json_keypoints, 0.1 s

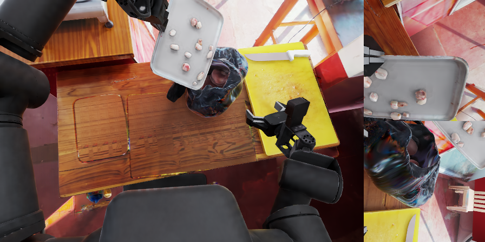R 364 -322 225, 79 23 -56, 28 -96 0, 107. L 572 19 353, 25 -29 -92, -37 -91 19, 3. Camera 150 8 859, 24 -9 -97, -2 -100 9
{"right": {"points": [268.9, -349.4, 292.8, 346.8, -261.2, 225.5, 381.7, -382.9, 225.3]}, "left": {"points": [542.6, 54.8, 463.3, 567.9, 8.9, 354.8, 576.4, 30.0, 350.3]}}

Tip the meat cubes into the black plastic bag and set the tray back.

{"left": {"points": [540.3, 49.0, 467.9, 566.9, 6.0, 358.6, 574.5, 24.2, 355.1]}}
